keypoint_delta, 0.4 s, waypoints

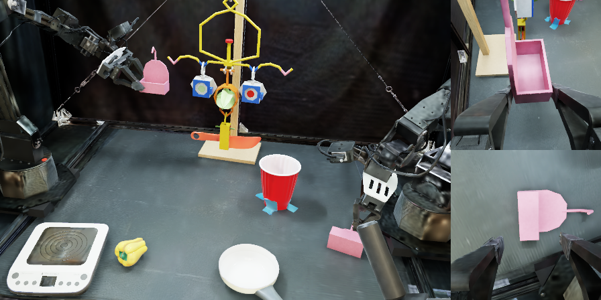R 297 526 702, -23 97 12, 43 -1 90, 62. L -208 397 1100, 84 50 -19, -22 0 -98, 38. Camera 618, 2 47 88, 100 -4 0

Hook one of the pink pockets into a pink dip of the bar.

R500500501497499495501499503 L510494502508500538492500462
